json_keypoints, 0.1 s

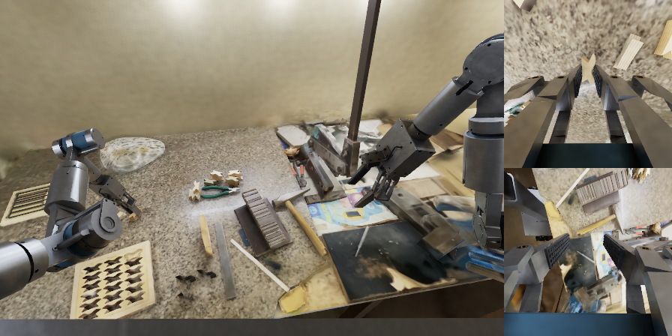R 436 -270 327, 14 19 -97, 99 0 14, 59. L 580 446 42, 12 -14 -98, 22 97 -11, 20. Base. Camera 50 -4 806, 71 0 -71, 0 -100 0
{"right": {"points": [419.9, -292.3, 443.9, 397.3, -269.9, 321.6, 475.6, -269.5, 332.8]}, "left": {"points": [565.9, 463.3, 159.9, 584.6, 465.6, 39.7, 575.8, 427.0, 44.3]}, "base": [0.0, 0.0, 0.000]}

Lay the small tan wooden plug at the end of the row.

{"right": {"points": [419.9, -292.6, 443.9, 396.9, -270.2, 321.6, 475.9, -269.8, 332.8]}, "left": {"points": [565.5, 463.3, 151.3, 581.8, 455.9, 32.2, 577.4, 436.5, 34.4]}, "base": [-0.2, 0.0, 0.000]}
